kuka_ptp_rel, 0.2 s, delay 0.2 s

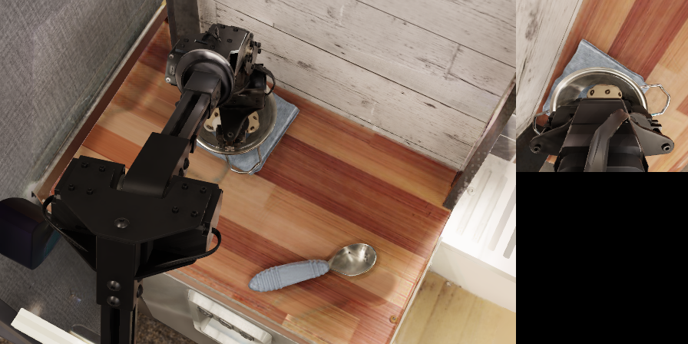R joints 15 29 6 4 53 75, 365 95 28, 1 1 -100, -88 -47 -1, 43. Camera 26 -118 864, 33 18 -93, 47 -88 0

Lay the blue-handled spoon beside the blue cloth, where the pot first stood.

PTP_REL {A1 -0.25, A2 -2.70, A3 -2.06, A4 -0.24, A5 5.61, A6 0.05}
GRIP(43.2)
